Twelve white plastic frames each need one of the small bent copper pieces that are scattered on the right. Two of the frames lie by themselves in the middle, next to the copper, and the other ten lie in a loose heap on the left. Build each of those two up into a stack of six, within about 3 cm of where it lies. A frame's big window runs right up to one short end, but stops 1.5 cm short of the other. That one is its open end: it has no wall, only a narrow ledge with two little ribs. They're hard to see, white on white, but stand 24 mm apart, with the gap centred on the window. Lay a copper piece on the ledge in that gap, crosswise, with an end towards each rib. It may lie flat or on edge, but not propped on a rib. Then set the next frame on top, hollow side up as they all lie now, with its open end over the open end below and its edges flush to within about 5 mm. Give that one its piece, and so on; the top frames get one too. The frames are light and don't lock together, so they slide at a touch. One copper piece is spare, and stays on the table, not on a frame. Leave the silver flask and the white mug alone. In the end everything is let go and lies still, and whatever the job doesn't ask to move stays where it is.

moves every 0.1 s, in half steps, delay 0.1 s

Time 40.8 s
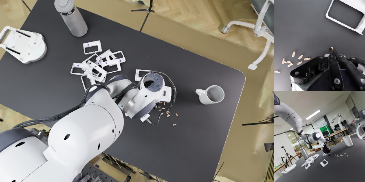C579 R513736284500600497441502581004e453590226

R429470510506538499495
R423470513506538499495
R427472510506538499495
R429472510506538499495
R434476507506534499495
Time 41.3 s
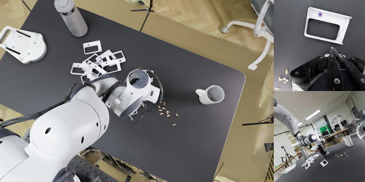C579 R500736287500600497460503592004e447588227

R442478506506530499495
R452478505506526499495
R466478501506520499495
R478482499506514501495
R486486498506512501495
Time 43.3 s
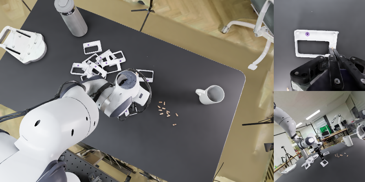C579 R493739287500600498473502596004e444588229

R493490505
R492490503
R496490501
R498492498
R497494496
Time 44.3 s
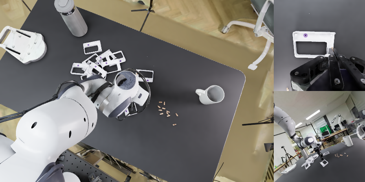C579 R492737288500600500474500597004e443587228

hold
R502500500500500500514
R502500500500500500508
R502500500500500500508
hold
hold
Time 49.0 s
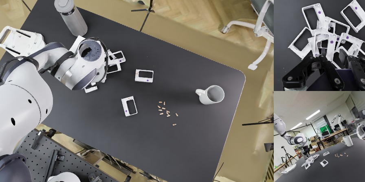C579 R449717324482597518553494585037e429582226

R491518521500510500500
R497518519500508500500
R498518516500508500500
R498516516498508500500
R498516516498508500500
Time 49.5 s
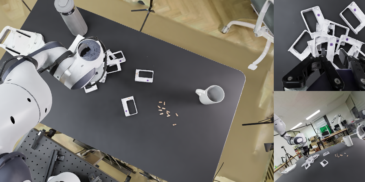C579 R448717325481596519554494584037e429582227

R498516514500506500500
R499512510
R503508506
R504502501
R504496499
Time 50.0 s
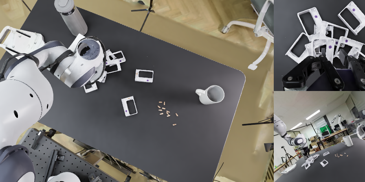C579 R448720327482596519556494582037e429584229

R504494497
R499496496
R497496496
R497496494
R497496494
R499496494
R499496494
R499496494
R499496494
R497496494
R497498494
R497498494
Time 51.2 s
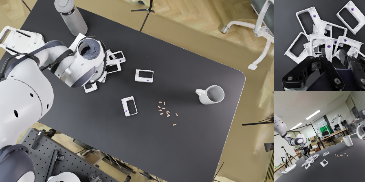C579 R449719327482596519557494582037e429584229

R497498496
R499500496
R500500498
hold
hold
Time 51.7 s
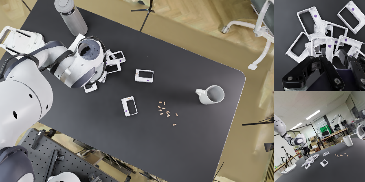C579 R448719327482596519557494582037e429584229

hold
R497516505
R495530507
R493532509
R494540513
R494544517
R497540521
R499538524
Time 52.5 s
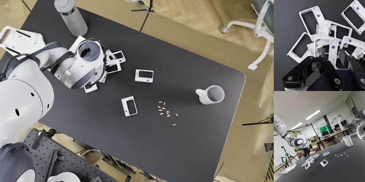C579 R447723325481597518556496582037e429585230

R502536526
R502528528
R502528528
R502526528
R502526528
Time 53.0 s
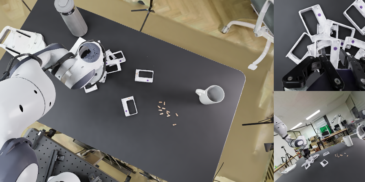C579 R446726326481597517556496583037e429586232

R504528526
R504526526
R504526526
R504524526
R502524526
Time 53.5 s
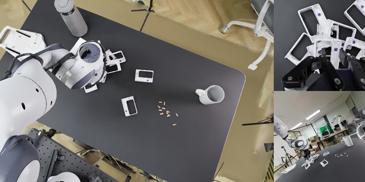C579 R446727326481597517556496583037e429587233

R504520526
R504520526
R504518526
R504516526
R503516520
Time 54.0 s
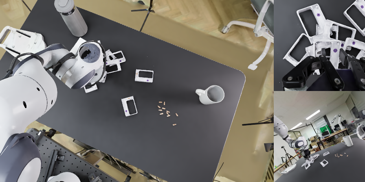C579 R446728327482597518556495582037e429588234

R504512514
R505506507
R505500503
R502496500
R502494498
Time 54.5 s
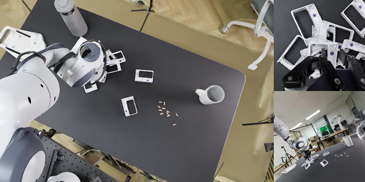C579 R446730330482597519557494582037e430590236

R499496496
R497496494
R497496494
R497496494
R497496494
R499496494
R499496494
R499496494
R499496494
R499496494
R499498494
R499498496
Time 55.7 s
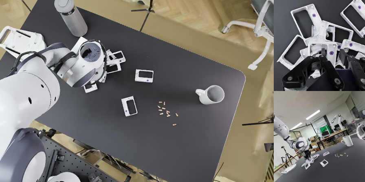C579 R446730329482596519556494582037e430590236

hold
hold
R500500500500500500462
R500500500500500500462
R500500500500500500466
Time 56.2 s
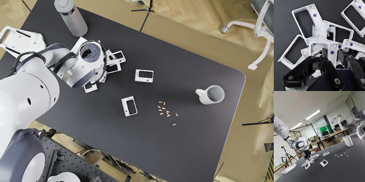C579 R446730329482596519556494582024e430589236

R500500500500500500475
R500500500500500500479
R500500500500500500480
R500500500500500500480
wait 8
R500492500
R502484500
R503468495500494498490
R507454491499486496490
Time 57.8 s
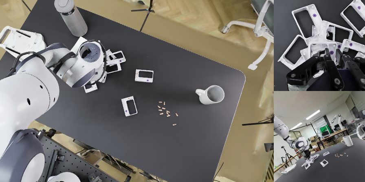C579 R446728329482596520556494582020e430588234

R517452475501470492490
R527456462502458488490
R535470449502452486490
R538482440502448484490
R540492438500446484490
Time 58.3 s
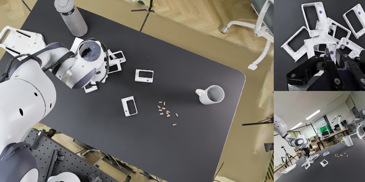C579 R450721325483597519536488593020e430584229

R538496438500444484490
R536498441500444484490
R535498443502444486490
R533498445502444486490
R533496447502444486490
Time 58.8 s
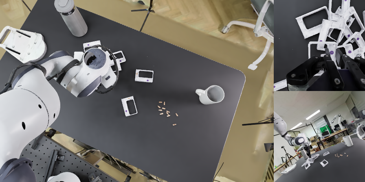C579 R457721314486598515501485599020e432581224

R535496447502444486490
R535496449502442486490
R535496449502442486490
R535496449502442486490
R535496449502444488490
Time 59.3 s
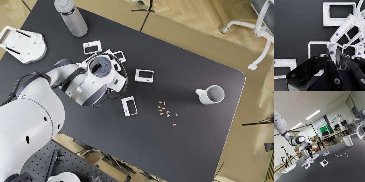C579 R464722304488599511466485593020e434579220

R538496450502444488490
R538494450502444488490
R538494452500442486490
R538494452500442486490
R536496453500442488490
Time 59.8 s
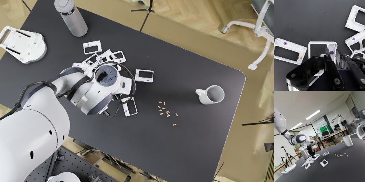C579 R470722294491599508436488576020e435577216

R538496452500442488490
R538496452500442488490
R540494452500442488490
R538494454501442490490
R540496454501442490490
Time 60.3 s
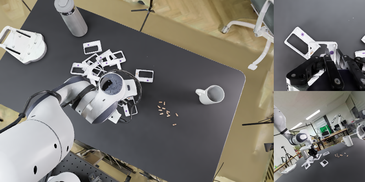C579 R477722284493600505413491548020e436575212

R540498454501442490490
R540504456500442488490
R539508458500442488490
R537520463500442488490
R534526469501444490490
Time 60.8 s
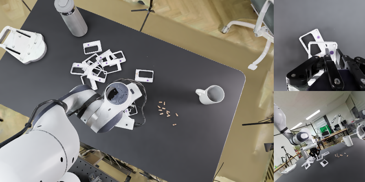C579 R483723275495600502401495515020e437575209

R526524482501458492490
R523528491501464492490
R520532499499466492490
R521536503499468492490
R521536505501472494490
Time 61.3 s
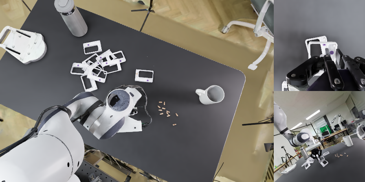C579 R485726270497600500400497492020e439575209

R519530509501480494490
R519528509501482494490
R518526512501480494490
R518526512501480494490
R518528512501480496490
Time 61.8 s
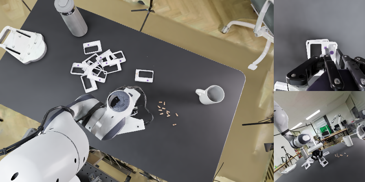C579 R486730268498600499402498481020e441576211

R516524514501484496490
R516520516501488496490
R517514518503492495490
R515512520503496495490
R515510520503496495490
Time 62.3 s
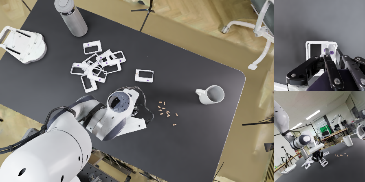C579 R486732268498600498403498475020e443577212

R515510518503496495490
R512510516
R510508513
R507506509
R503502504
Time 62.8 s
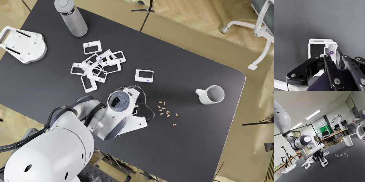C579 R488733270500600500404500473020e444578213

R500500502
hold
hold
R498496498
R498496498
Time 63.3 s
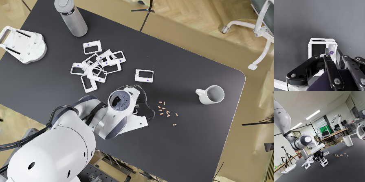C579 R488733270500600500404500473021e444579214

R500496498
R500496498
R500496498
R500496498
R500496498
R500496498
R500496498
R500496498
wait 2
R497506496
R497512496
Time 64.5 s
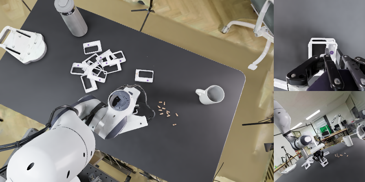C579 R488733270500600500404500474021e444579214

R497514496
R498516498
R500518498
R500522498
R500524500
R500524500
R502524502
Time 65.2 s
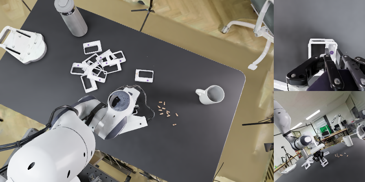C579 R488734270500600500404500474021e444579214

R502524502
R502524502
R502522502
R502520502
R502518502
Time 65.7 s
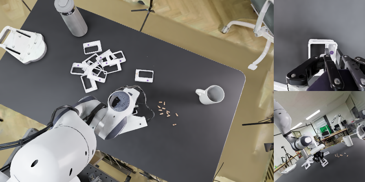C579 R488735270500600500404500474021e445579215

R505516503
R502514502
R504512501
R505506503
R505502503
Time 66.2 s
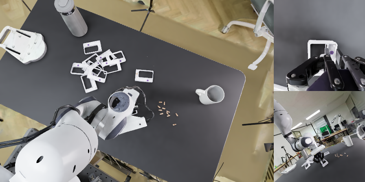C579 R488737270500600500404500474021e446580216

R505498503
R502498502
hold
hold
hold
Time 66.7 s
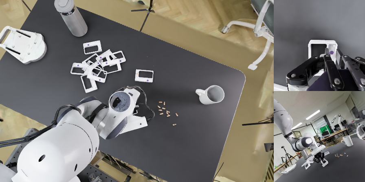C579 R488737270500600500403500474021e447581216

R498498500500502502524
R498498500500502502524
R498498500500502502524
R498498498500502502516
R498498498500502502507
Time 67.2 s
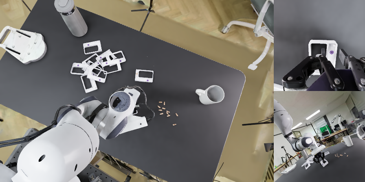C579 R489737270500600500403500474045e447581216

hold
hold
hold
hold
hold
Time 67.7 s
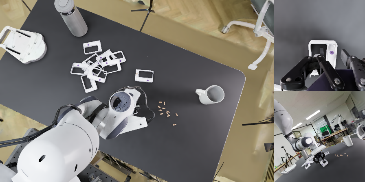C579 R489737270500600500403500475044e447581216

hold
hold
hold
hold
hold
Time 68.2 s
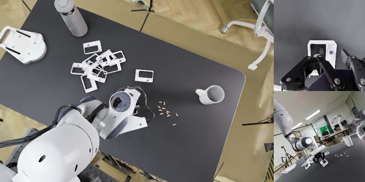C579 R488737270499600500403499475044e447581216

hold
R500490500
R500482500
R510466499500496498476
R518452500500494498476
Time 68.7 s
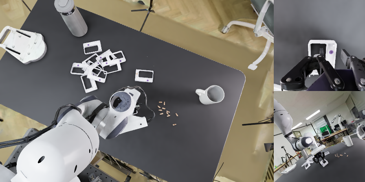C579 R488736270499600500403499474041e446580215

R548456495500490498479
R572466494500488500488
R588478492500486500500
R596492493500486500500
R598502497500484500500
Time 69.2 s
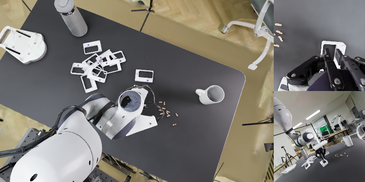C579 R500728269500600500405500467019e447579211

R599512501500484500500
R573520504498488500500
R575524504498488500500
R579524505498488500500
R593520503498486500500
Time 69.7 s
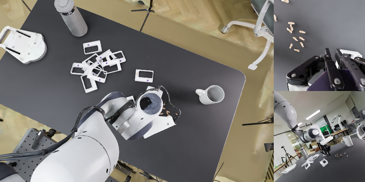C579 R515727268500600501408500460019e453581211

R577520502498488500500
R583520501498488500500
R587522502498486500500
R597520503498484500500
R577522504498488498500
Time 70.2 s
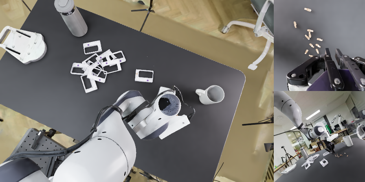C579 R528727267499600501411500454019e459585211

R581524503498488498500
R585528502498486498500
R593526503498484498500
R581526501498488498500
R571540502496488499500
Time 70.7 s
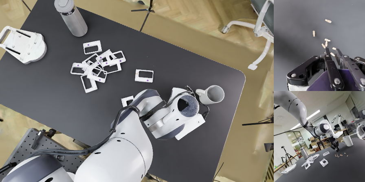C579 R544727266499600502415500447019e466591212

R557550502496488499500
R549556505496488499500
R543554504496490499500
R537548503496492499500
R527544502496494499500
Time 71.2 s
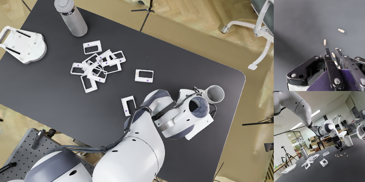C579 R551732266499600501418500442019e472596213

R521540503496496499500
R515540504
R512540502
R512534500
R510534501
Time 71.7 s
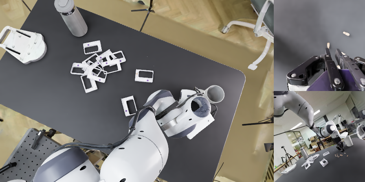C579 R552736266498600501419499442019e474600214

R512534500
R510530501497496496500
R512526500497496496500
R512524500497496496500
R512522502497498494500
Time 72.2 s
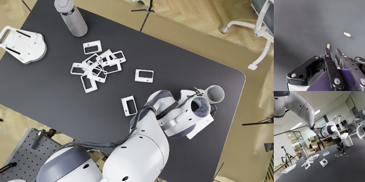C579 R552737266497600501419499441019e475601214

R510522503
R510522503
R510520503
R509516505
R505508503
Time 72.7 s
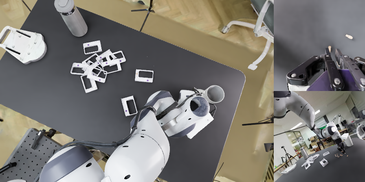C579 R553740266499600500420499440019e476602214

R503502504
R500496502
R498494502
R498496500
R496496499
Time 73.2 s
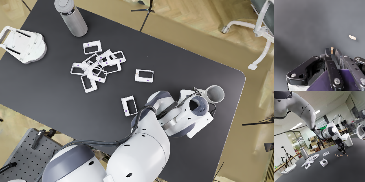C579 R554741267500600500419500441019e476603215

R498496498
R497496496
R497496496
R497498496
R497498496
R497496496
R497496496
R497498496
R497498496
R497498496
R497498496
R497498496500496502500
R497500496500494502500
R498502498500494502500
R498502498500494502500
R500504498
R500504498
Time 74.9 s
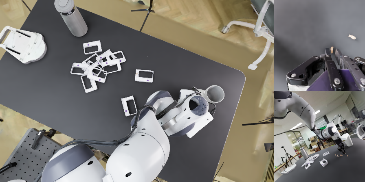C579 R554740267500600500420500440019e476603215

R500506498
R500506498
R500506498
R500508500
R502508500
R502508500
R502508500
R502510500
R502510500
R502510500
R504508501
